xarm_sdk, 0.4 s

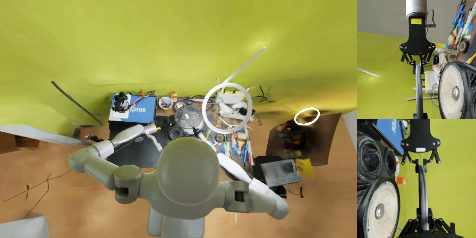R 375 -40 219, 76 63 -15, 14 6 99, 11. L 408 67 208, 43 -90 -1, -15 -6 -99, 11. Camera -5 25 1317, 36 2 -93, 10 -99 1
right.set_servo_cartesian([375.2, -40.2, 219.0, 98.5, -2.8, 129.2])
right.set_gripper_position(133)
left.set_servo_cartesian([408.0, 66.8, 208.2, -90.6, -9.1, -154.3])
left.set_gripper_position(132)

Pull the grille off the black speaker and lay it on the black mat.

right.set_servo_cartesian([375.3, -40.1, 219.2, 98.5, -2.9, 129.6])
right.set_gripper_position(383)
left.set_servo_cartesian([408.2, 67.0, 207.9, -90.6, -9.0, -154.3])
left.set_gripper_position(0)
